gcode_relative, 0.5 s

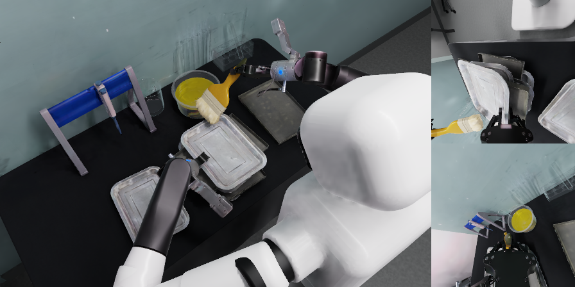R 535 -126 274, 78 42 -47, -3 -72 -69, 12. L 402 96 122, 37 -50 -79, -3 84 -54, 20. Camera -82 375 1103, 44 -31 -84, -57 -82 0

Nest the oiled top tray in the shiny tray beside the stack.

T1 G91 G1 X47.0 Y-18.8 Z-15.0 A0.9 B0.4 C-12.0 S0.0
T2 G91 G1 X1.0 Y-0.8 Z1.6 A0.1 B-0.2 C0.0 S0.0
